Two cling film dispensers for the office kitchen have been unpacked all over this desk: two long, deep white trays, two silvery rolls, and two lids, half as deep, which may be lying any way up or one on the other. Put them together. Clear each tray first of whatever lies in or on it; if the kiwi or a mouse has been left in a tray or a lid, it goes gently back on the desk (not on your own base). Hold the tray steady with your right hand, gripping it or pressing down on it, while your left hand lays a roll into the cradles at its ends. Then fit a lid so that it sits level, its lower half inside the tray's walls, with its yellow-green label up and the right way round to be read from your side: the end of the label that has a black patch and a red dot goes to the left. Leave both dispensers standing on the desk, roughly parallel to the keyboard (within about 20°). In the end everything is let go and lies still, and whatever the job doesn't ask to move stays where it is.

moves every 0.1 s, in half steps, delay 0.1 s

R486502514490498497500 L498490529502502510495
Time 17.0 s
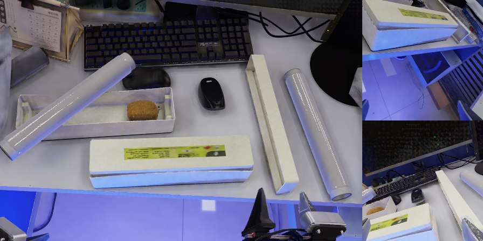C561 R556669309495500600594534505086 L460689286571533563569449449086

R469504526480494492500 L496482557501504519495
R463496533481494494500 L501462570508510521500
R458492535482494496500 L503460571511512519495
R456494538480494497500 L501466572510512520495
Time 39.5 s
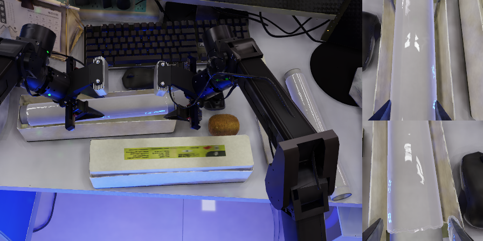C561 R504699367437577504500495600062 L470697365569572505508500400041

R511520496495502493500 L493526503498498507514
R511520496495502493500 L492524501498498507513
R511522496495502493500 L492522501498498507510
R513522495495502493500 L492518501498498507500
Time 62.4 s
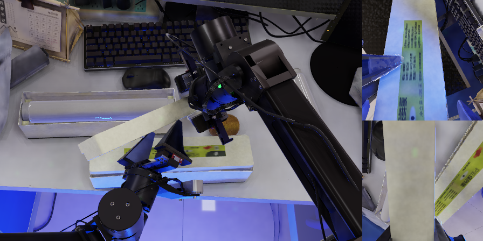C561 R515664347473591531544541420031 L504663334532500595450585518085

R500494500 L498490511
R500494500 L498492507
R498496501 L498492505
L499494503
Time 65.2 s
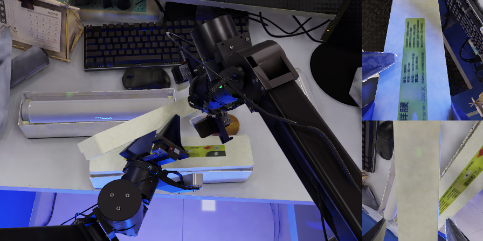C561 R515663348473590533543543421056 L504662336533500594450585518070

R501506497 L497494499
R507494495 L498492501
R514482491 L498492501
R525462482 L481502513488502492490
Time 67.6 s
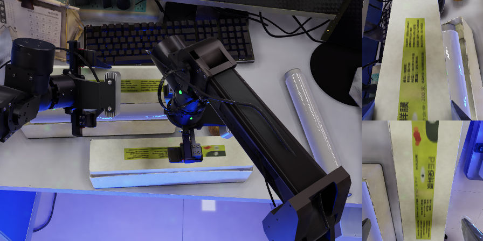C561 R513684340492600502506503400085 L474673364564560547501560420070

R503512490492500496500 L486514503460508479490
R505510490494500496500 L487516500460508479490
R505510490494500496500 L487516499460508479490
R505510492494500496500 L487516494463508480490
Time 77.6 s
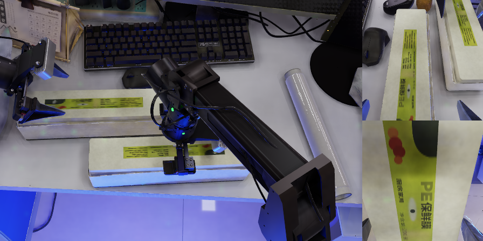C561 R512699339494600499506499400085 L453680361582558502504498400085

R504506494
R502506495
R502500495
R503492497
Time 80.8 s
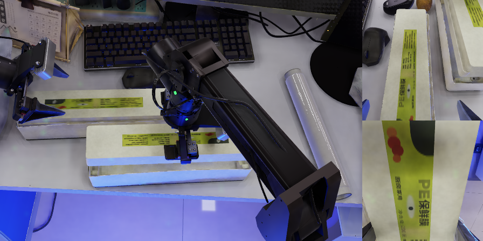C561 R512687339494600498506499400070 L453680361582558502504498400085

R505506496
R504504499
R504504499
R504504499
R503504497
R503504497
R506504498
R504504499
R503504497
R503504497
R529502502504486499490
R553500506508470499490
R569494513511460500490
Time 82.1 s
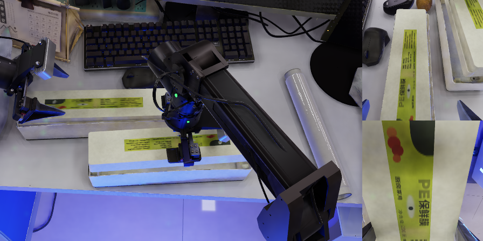C561 R514688338495600498512499401070 L453680361582558502504498400085

R569492519513456500490
R564496517509452496490
R561496516509452496490
R561494516507452495490
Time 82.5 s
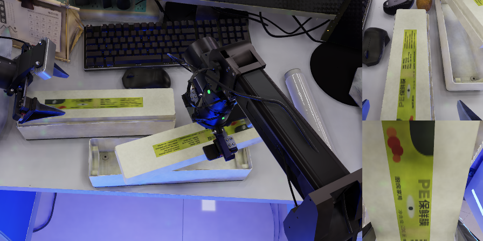C561 R528687343495600503540505409070 L453680361582558502504498400085

R561494516505452496490
R564496517505454496490
R565496514505452496490
R562494513505452496490
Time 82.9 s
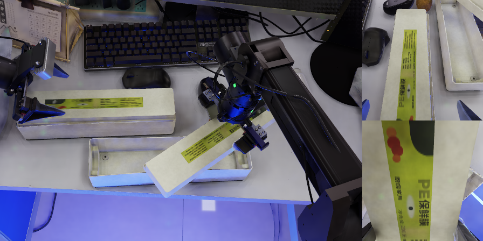C561 R539686346496600505564506424070 L453680361582558502504498400085

R560496512505452496490
R560496512503452497490
R561496514503452497490
R561498514503452497490
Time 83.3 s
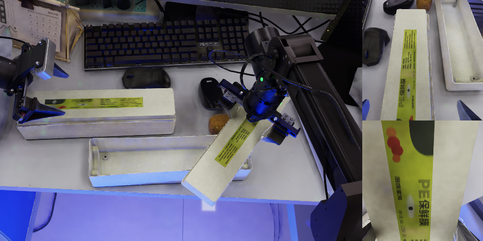C561 R549685349496600506581506442070 L453680361582558502504498400085

R558500512503452497490
R556504513500452496490
R557506515500452496490
R551516517499454496490 L529494491513506500500
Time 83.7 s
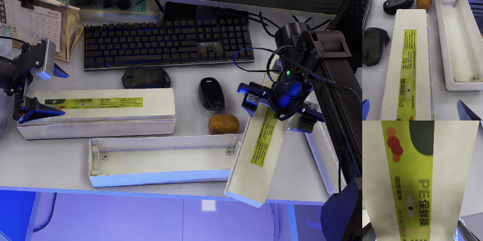C561 R560685352497600507595505468070 L453680361582558502504498400085

R546522519497456497490 L558490483525512499500
R529518515497468497490 L555488488525512499500
R519528516494470496490 L554488490527510498500
R517540523492468496490 L556492485530510500500
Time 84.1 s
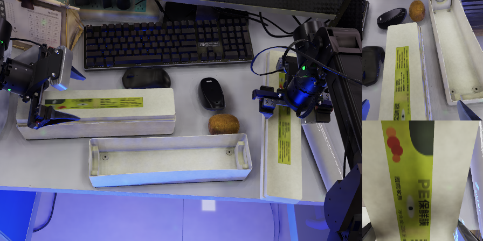C561 R568688356498600506599502490070 L462678358582557503497511401085

R516540520492472496490 L550490490527508498500
R513548519490472495490 L554490490528508500494
R514554520487470494490 L558494489530508501494
R510550515488474496490 L548494493526508501500
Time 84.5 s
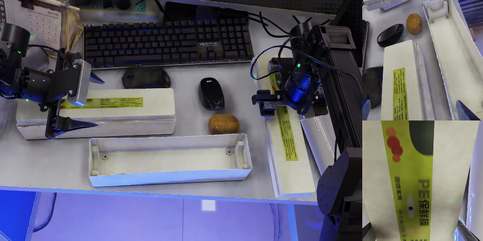C561 R570696360500600500600500509070 L473676354584554507490527404082

R505546502493486498490 L554492490528508500500
R504542499 L555496486532506501500
R503534501 L550494490528506500500
R503524503 L552490491530506500495
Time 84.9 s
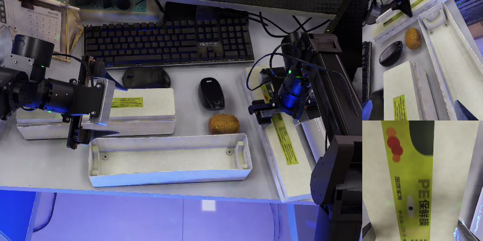C561 R570706361502600496598499517070 L484674350585552510483544412080

R503524501 L555494488532506499495
R502520499 L550494490528504500500
R503512501 L553490489530504500500
R502512499 L557490487533504498500
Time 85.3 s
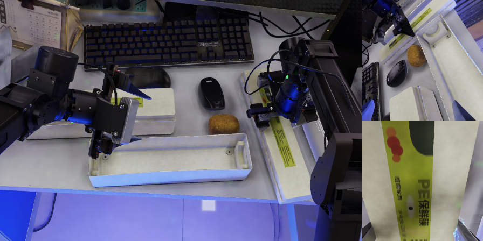C561 R570709361502600497598499517070 L495673345586549513479558422076

R503512497 L552492489529504498500
R503508497 L552490491529504498500
R501506497 L558490489533504498500
R502506499 L552492489529504498500
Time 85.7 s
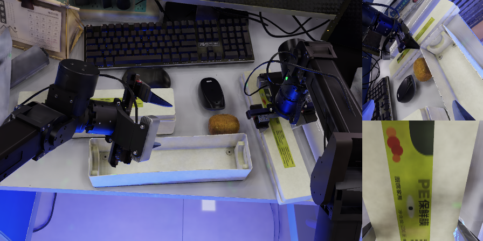C561 R570711361502600497598499517070 L505671341588545516476571434076

R502506499500500500517 L554492490533504496500
R502506499500500500517 L559492491537504497500
R502506499498500501514 L551494494531502497500
R500500496 L555502499531504497500
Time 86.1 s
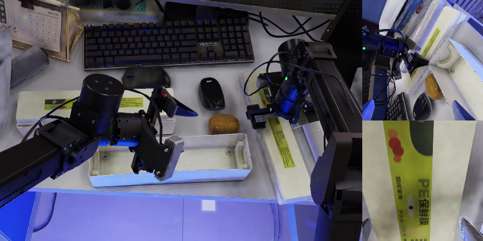C561 R570711362502600497598498517084 L516669336590539518474583450076

R500498496 L562508505533504496500
R502498495 L551506506526502497500
R500480496 L527498509518498497500
R500464494 L506496515510494498500
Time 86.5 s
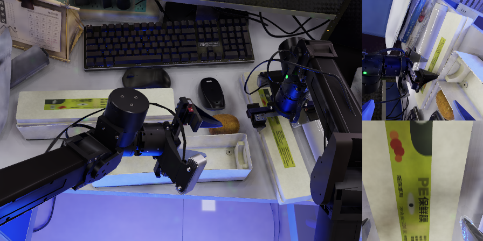C561 R570709362502600497598498517085 L527670334592535519473590465076

R502472493 L499498515504494500500
R501476491 L500500513
R502474493 L500502511
R502476493 L500504511
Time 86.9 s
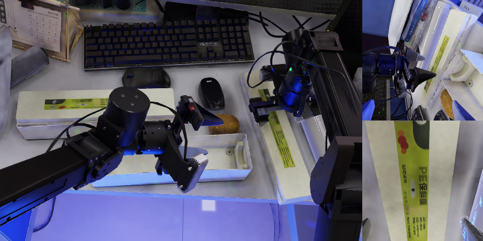C561 R570703362502600497598498517085 L526669335592534520474590466076

R502482493 L500504511
R502486493 L500504511
R502488495 L500504511
R502490493 L500504511
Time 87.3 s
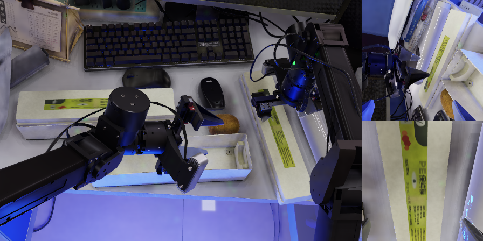C561 R570698362502600498598498517085 L526670335592535520474590466076

R502490493 L499502509
R500492494 L500500506
R500498496
R502504495
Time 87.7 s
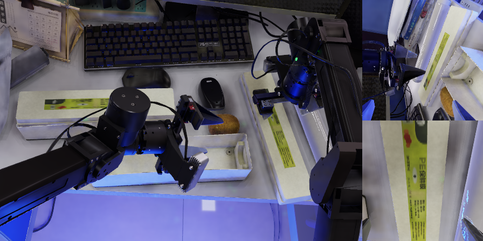C561 R570696362502600497598498517085 L526670336591535521474590466076

R502506495
R500506496
R500506496
R500506496
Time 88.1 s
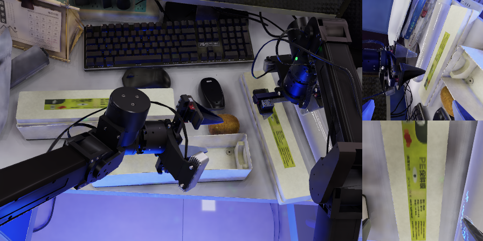C561 R570696362502600497598499517085 L526670336591535522474590466076

R500506496
R502506495
R500504496
R501504497
R501504497
R501504497
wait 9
R526500501515500505493
R555500503529502510493
R574490515544502514487
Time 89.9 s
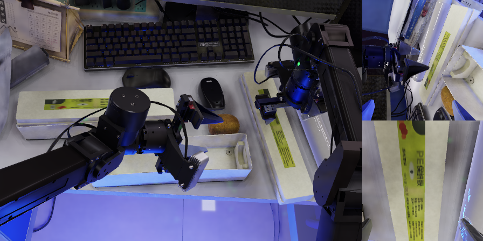C561 R575698359499600500599501516079 L526670336591534522474590466076

R570486523547500512490
R536490521531498508495
R528494517528498507493
R526498512529498508493
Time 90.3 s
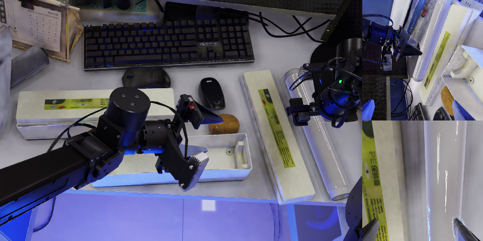C561 R585698361493598520599504516068 L526670336591534522474590466076

R537496512529498508500
R527492515523498504500
R514494514521498505500
R511496513519498506500
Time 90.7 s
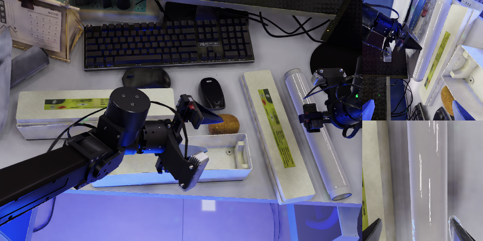C561 R591699361490595530599506515064 L526670336591534522474590466076

R511496513519498506500
R515494511516500503500
R511494511516498503500
R511494511517498504500
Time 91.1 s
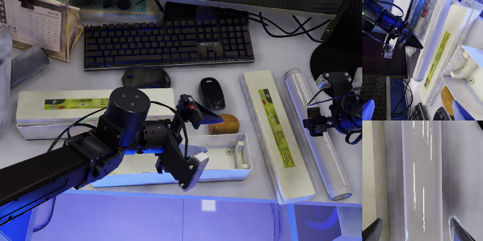C561 R593700361487592537598508516064 L526670336591534522474590466076

R512496510517500504500
R509492512513500501500
R502488512509498501500
R497486510507498502500
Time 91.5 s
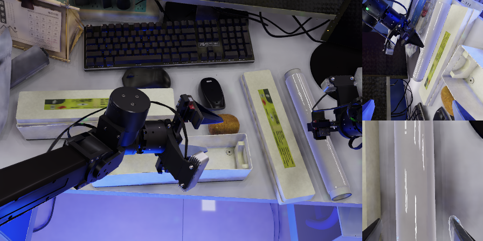C561 R595701361486590542598509516064 L526670336591534522474590466076

R497486510506498500500
R499488509506498500500
R499488509
R499486509506500500500
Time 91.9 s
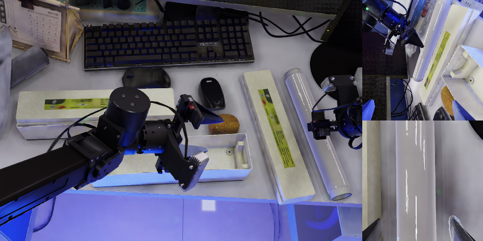C561 R595701361485590542598509516064 L526670336591534522474590466076

R499488509
R499488509
R498488507
R498488507
R498488507
R498490507
R499490509
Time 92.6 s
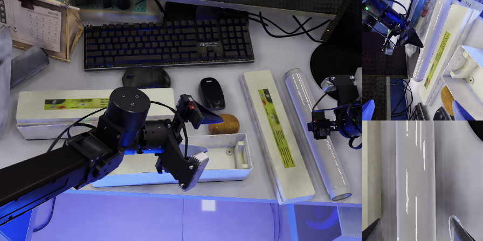C561 R595701361485589543598508516064 L526670336591534522474590466076

R498492507
R498492505
R498492505
R498494505
R498494505
R498492505
R498492505
R498492505
R498494505
R498494505
R498494505
R498494505
R500496504
R500496504
R498494505
R498496505
R500496504
R500496504
R498496505
R498496505
R495518510
R490540514505498502500
R490552514
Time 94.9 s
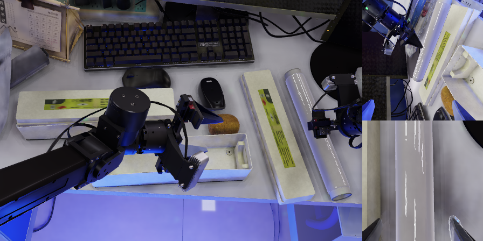C561 R596702362486588544598508516064 L526670336591534522474590466076

R490550514
R497532514
R497524510
R498512507
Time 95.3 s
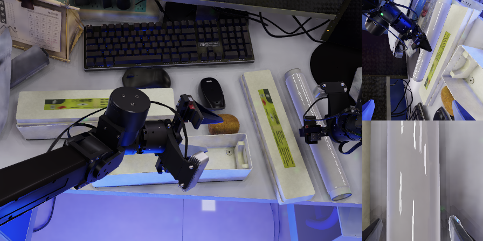C561 R594711364485588545598508517064 L526670336591534522474590466076

R498506505
R497502503500500500460
R497502503500500500460
R499502503500500500460
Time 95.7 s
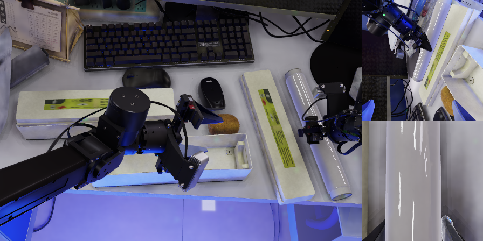C561 R594711364485588545598508517044 L526670336591534522474590466076

R501502502500500500460
R501502502500500500460
R499502503500500500460
R499500503
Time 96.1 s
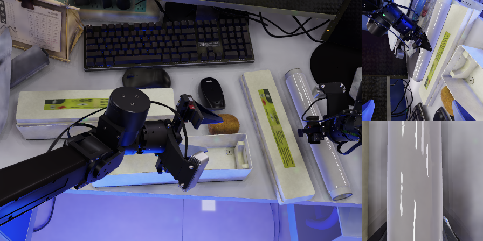C561 R594711364485588545598508517044 L526670336591534522474590466076

R501496502
R501482502
R499468503
R499444503
R500424506
R500444506
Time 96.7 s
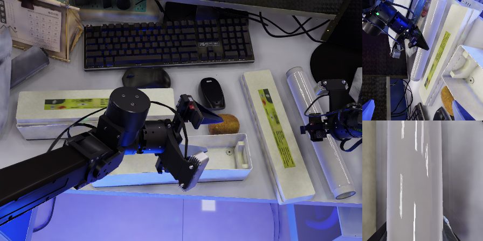C561 R594703364484588544598509517043 L526670336591534522474590466076

R500476504
R501494502
R501494504
R500494506
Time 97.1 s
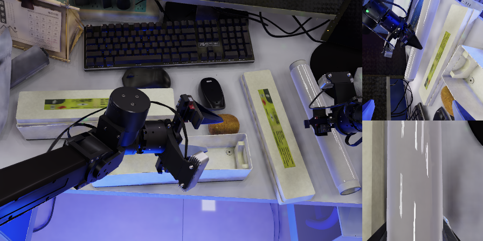C561 R594701363484588544598509517043 L526670336591534522474590466076

R500494506
R500492506
R500494506
R500494506
R500492506
R500492506
R502494506
R502494506
R475478501503490501490
R449464494503478501490
R430454490503472503490
R426452489506470504490
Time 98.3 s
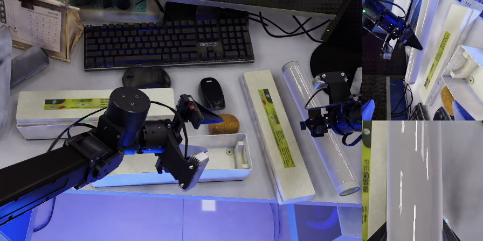C561 R588699362481589541597510523043 L526670336591534522474590466076

R428460484504470505490
R429464482502470506490
R428468480502470506490
R426466479502468506490
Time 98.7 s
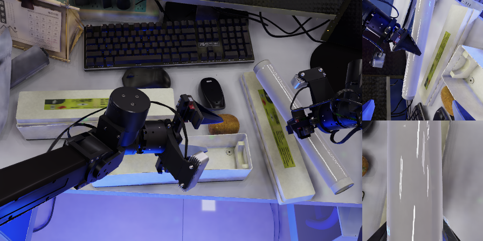C561 R575693358472589537591512540044 L526670336591534522474590466076

R428466480502470506490
R428468478502470506490
R426468479502470506490
R428468478502470506490
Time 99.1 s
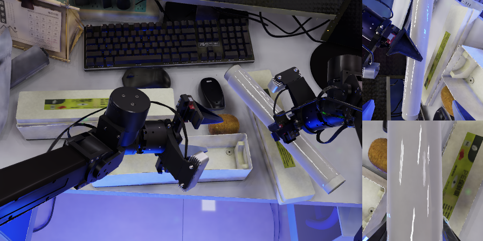C561 R562688353464588530582514556044 L526670336591534522474590466076

R427468476502470506490
R429470475502470506490
R431472477500472506490
R454478485502482506490
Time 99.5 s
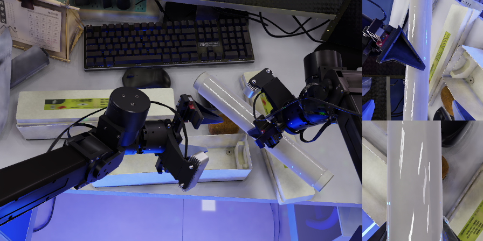C561 R549684347458588522570516570044 L526670336591534522474590466076

R462480489502486506490
R464482490502486506490
R464480490502486506490
R464482490502486506490
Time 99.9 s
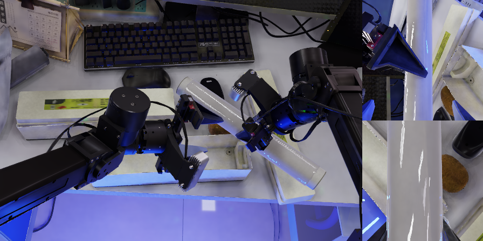C561 R542682345455588518563517576044 L526670336591534522474590466076

R471484492502488506490
R476486494500492506490
R479486495500492506490
R477486496502492506490
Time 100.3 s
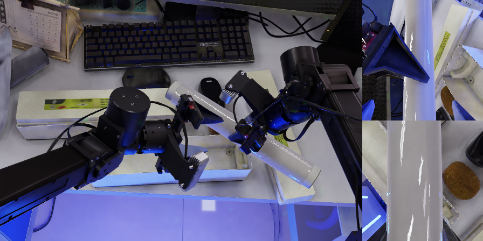C561 R538681343454587515558517579044 L526670336591534522474590466076

R477490496501492504490
R480490497500492504490
R487490499501494504490
R491494499
